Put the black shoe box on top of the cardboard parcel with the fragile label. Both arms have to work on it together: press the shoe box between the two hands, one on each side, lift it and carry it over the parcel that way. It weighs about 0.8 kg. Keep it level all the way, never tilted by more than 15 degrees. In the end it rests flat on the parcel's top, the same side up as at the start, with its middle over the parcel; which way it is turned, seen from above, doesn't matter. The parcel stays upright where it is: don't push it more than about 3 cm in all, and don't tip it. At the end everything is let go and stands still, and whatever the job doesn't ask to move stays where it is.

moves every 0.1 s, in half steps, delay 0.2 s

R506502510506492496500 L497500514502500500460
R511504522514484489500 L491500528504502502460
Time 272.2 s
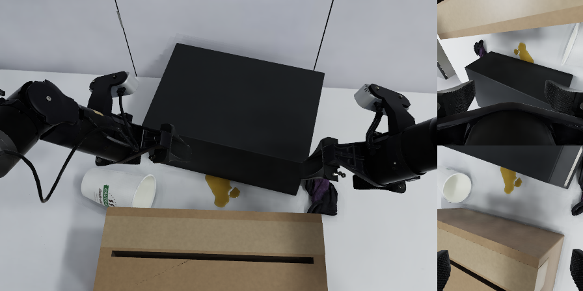C560 R535650324447583518585552510100 L475657337560579516421555526100

R524510543527466479500 L485496559508504504460
R535512562541454470500 L478492583512506503460
R546516578550444464500 L471494601514506505460
R550518588554438461500 L469498606514508505463
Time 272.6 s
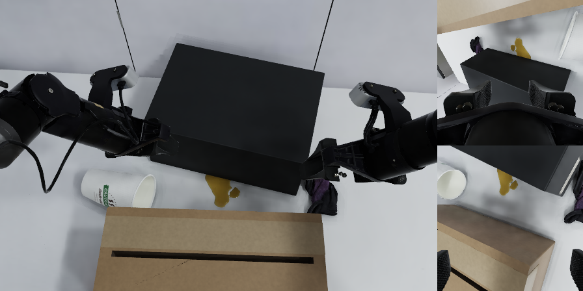C560 R538652330452586519585541532100 L472658347558579519420552529028

R552524592556436459500 L467504610514508505479
R552528592558434459500 L467508610514508505500
R552532592558434459500 L467514610514508505500
R552536594558434457500 L467518608516508507500
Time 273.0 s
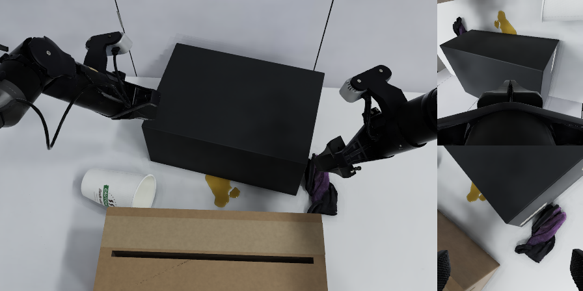C560 R545658344461588528572510569100 L467661366557579523419548535000

R550536592556438459500 L469522602514510507500
R548536588554442461500 L471522597514508505500
R539526570545454470500 L476518577510508504500
R529518555535464478500 L481512557508506504500
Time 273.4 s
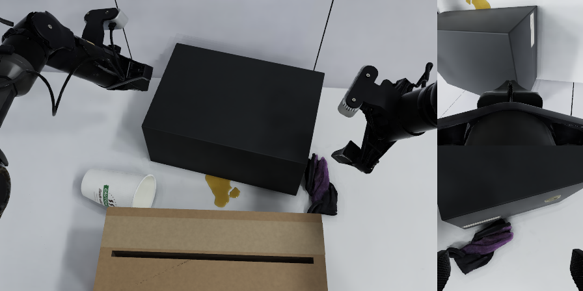C560 R552665355466586538545479587100 L463666382555579526419543540000

R516508533522480489500 L489502531506504502500
R507502518512492495500 L495492512
R504498508 L498488504
R502496504 L498486502
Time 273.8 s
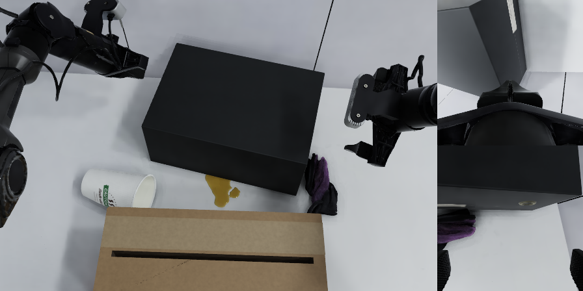C560 R556668362467583545527463589100 L461669389554579527419541543000

R502496502 L498486502
R502496502 L498488502
R502496502 L498490500
R502496502 L500492500
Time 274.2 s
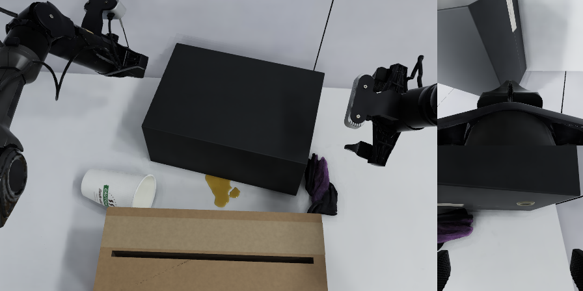C560 R556668362467583545528463588100 L461668389555579528419540543000

R502496502 L500496500
L502494500
L502496500
L500496500
hold
R480518509 L486518509
R463538518 L473538515
R461566518 L481566513
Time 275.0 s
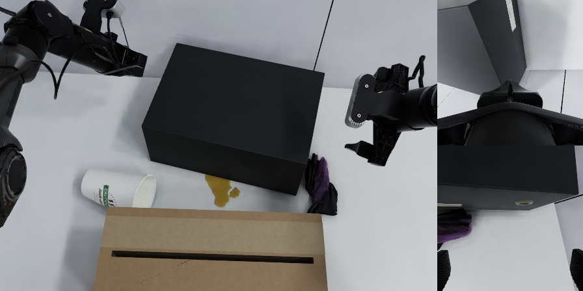C560 R556669363468582547529461588100 L460669389555579528420540544000

R461590512 L498592506
R462592510 L520596499
R458588510 L532594497
R453564512 L546574494
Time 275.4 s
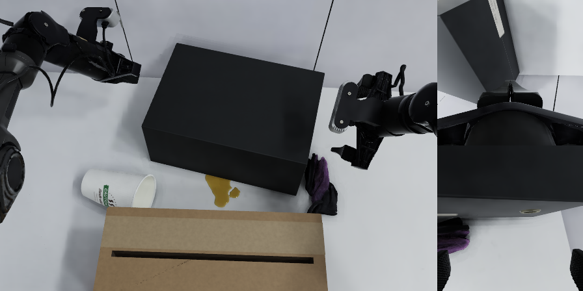C560 R551680365468582547530462587100 L457678390555579528420540544000

R446546511 L556556491
R444524507498496502500 L563534483498502500500
R440506507500496502500 L569522477496506498500
R436492503500490504500 L578516460494508496500
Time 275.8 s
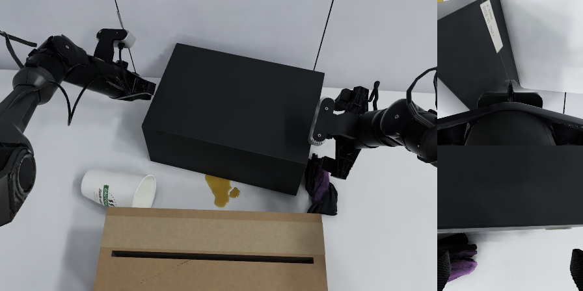C560 R544689366467583546529462588100 L464687388555579527420540545000

R428486497502484506500 L588512446492510492500
R414476494502480510500 L603504429490512490500
R398466493503478514500 L624496414489518488500
R400442497505478514500 L622470416489518486500
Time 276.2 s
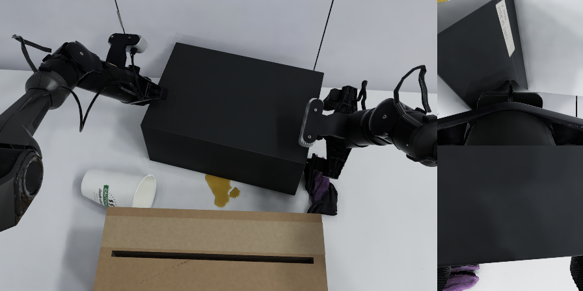C560 R542688367467583546525461589100 L467687387554579530419539543000

R406418500509480514500 L620444420491520486500
R408392498509482514500 L623416422491522484500
R410368496509484516500 L625390426491522484500
R412338494511486516500 L627360428491524482500
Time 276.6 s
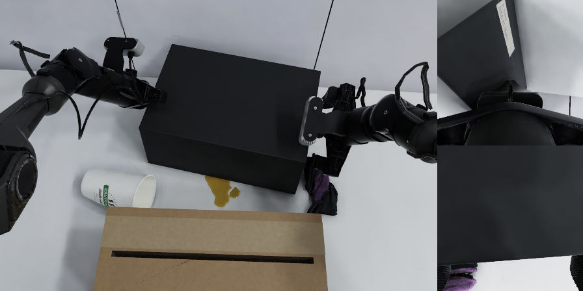C560 R541686367465583544522462590100 L465685385551579533416537540000

R411320490511488516500 L629342428491526482500
R409312482509490518500 L629332422493526480500
R407310472509488518500 L626328416493526480500
R406318454509488520500 L617334398493524480500
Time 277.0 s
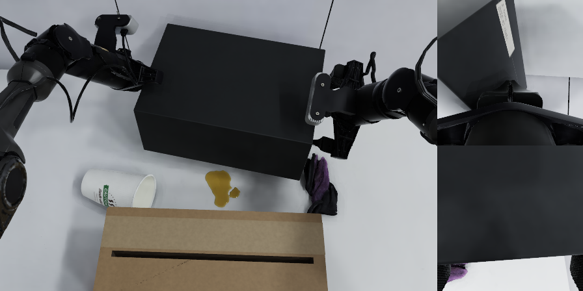C560 R541668368464583543521462590100 L465667385551579535416537539000

R403326440509486520500 L611342383493522482500
R404348416509484520500 L598364359493520482500
R407366400509484520500 L585384344495516482500
R409396386511484522500 L574420328493514482500
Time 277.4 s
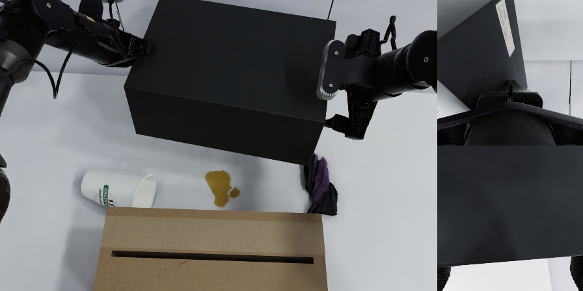C560 R541646360464583542519463591100 L464645375551579536415537538000

R412422380509484522500 L566446325493512482500
R416442380509486522500 L558468329495510482500
R420452384511488522500 L550478333497508482500
R423454385513488521500 L546480338501506482500
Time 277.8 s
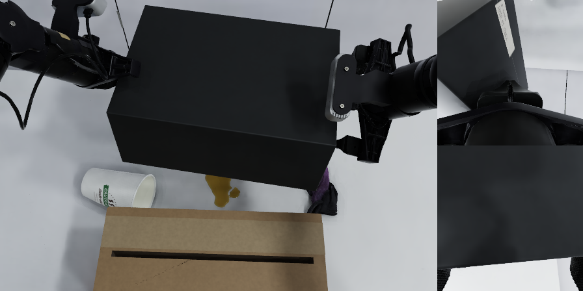C560 R538641340462584539515464592100 L461640352549580535414538533000

R427452389515490521500 L541480344501504482500
R431450393515490523500 L535478346503504482500
R431450393515490523500 L531480348501502482500
R433454401513490525500 L529482356501502482500
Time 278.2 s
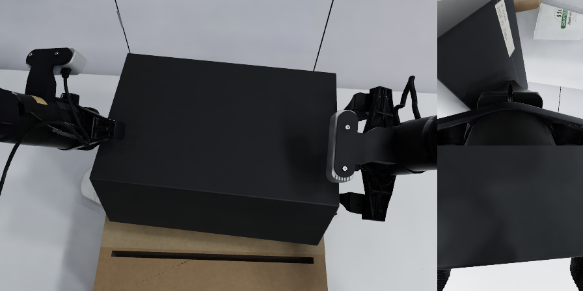C560 R536641323461584538511464593100 L458640332548579537413538530000

R434454407513492525500 L526486365501502482500
R434464423513492527500 L527496383501502482500
R437470435515494527500 L525506397499502482500
R440480461515494527500 L531516426497504484500
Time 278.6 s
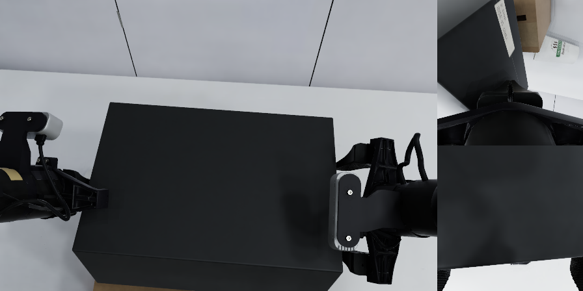C560 R533642305460584536508464593100 L455641311547578541412538528000

R441482485517496527500 L532522450497504484500
R444476507517498527500 L535516474499504484500
R445466519519498529500 L533508488503504484500
R461478518515500521500 L524510497502504490500
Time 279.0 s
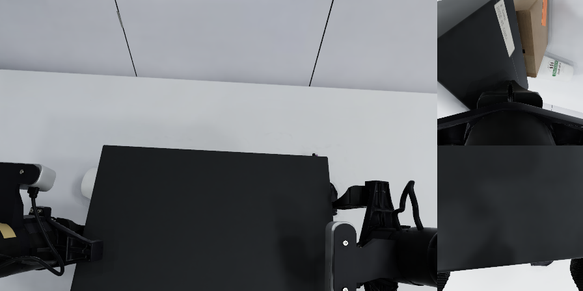C560 R532649297460585535506464593100 L454648302546580539411539525000

R477502513507502512500 L514520495498504494500
R497506512504502506500 L498520498498502498500
R515510511502504500500 L482518501498498500500
R512508509 L486516499
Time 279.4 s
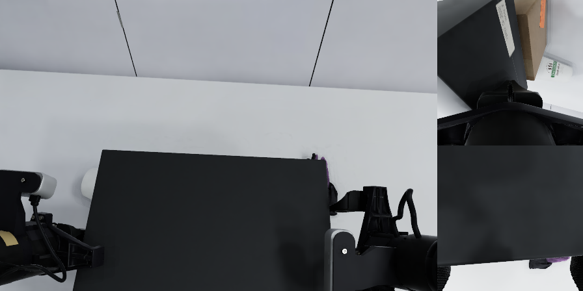C560 R532650298458583537506461592100 L454649302547578542412539527000

R508506506 L492514498
L498512496
L500512496
L500512496
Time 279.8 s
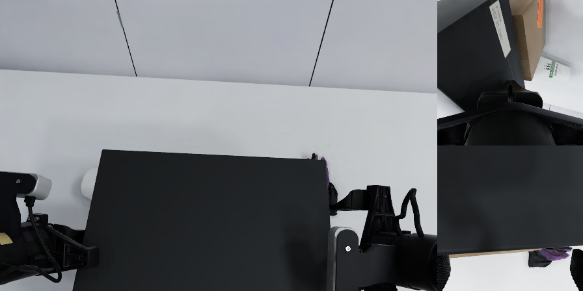C560 R533651299458583538508462592100 L453650303546578542412539526000

L500512498
L500508498
L500504500
hold
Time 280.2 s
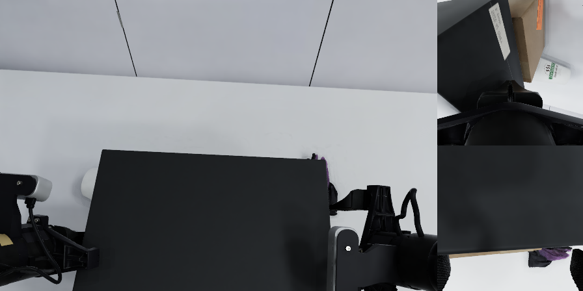C560 R533651299458583538508461592100 L453651302547578542412539526000

hold
R516498501502506502500 L484500503502492500500
R530496503504512502500 L468496507504482500500
R550484506510520506500 L450486510512472501520
R560474507514524507500 L439472513518466501520
R564462509518528509500 L437460513524464503540
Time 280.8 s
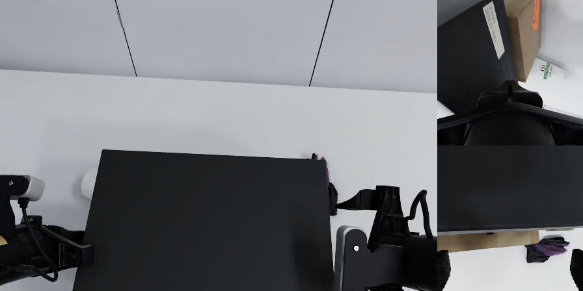C560 R539650300460580544516458590100 L447650304541577549409538517012

R560456507520526509500 L439456513524466505540
R546458506518522509500 L452456508522472505540
R538462504516518507500 L460456508520478505540
R524474501512512505500 L472464507514484503535
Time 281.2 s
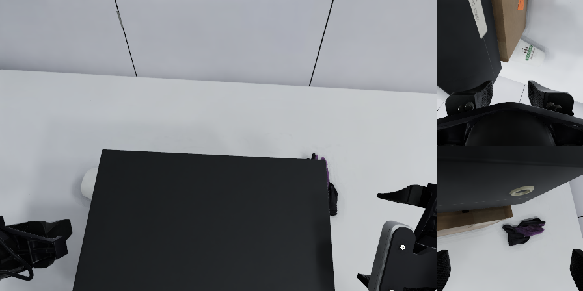C560 R547643301463572558529450581100 L439644305531571564407535506064

R516482501508506504500 L480470507512490503519
R506492502 L490478504508494504505
R502496502 L494484502506498502500
L496484504
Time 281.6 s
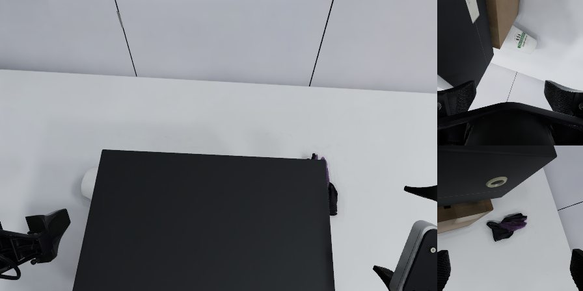C560 R551639301464567565535445576100 L435641306525567569406534501098

L498486504
L500486502
L500486502
L498490502
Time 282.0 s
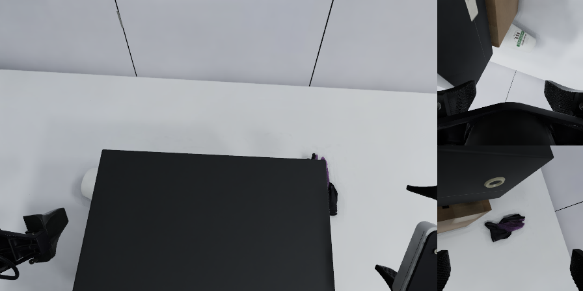C560 R551639301464567565535445576100 L435641306525567570406534501098

L500494502
hold
hold
hold
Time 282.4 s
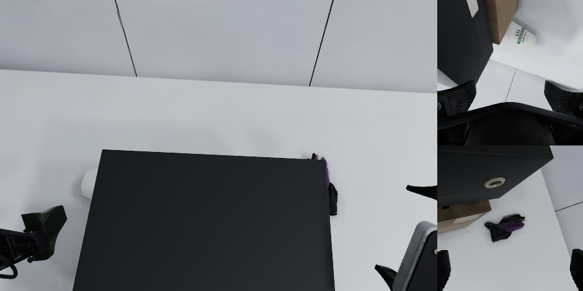C560 R551639301464567565535445576100 L435639306525566571406534502098

hold
hold
hold
hold
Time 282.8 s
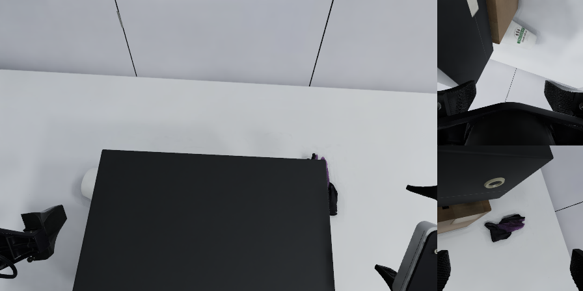C560 R551639301464567565535445576100 L435639306525566571406534502098

hold
hold
hold
hold
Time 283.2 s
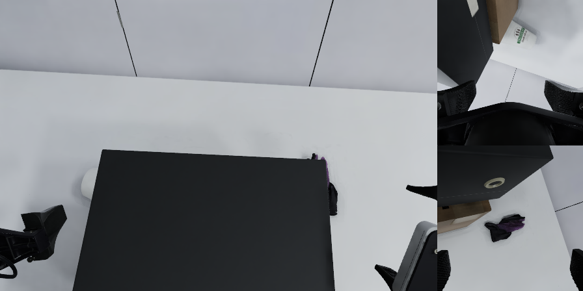C560 R551639301464567565535445576100 L435639306525566571406534502098

hold
hold
hold
hold
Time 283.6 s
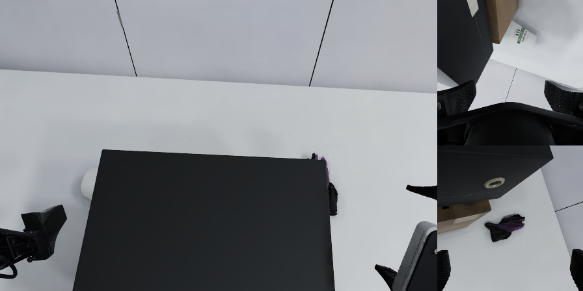C560 R551639301464567565535445576100 L435639306525566571406534502098

done
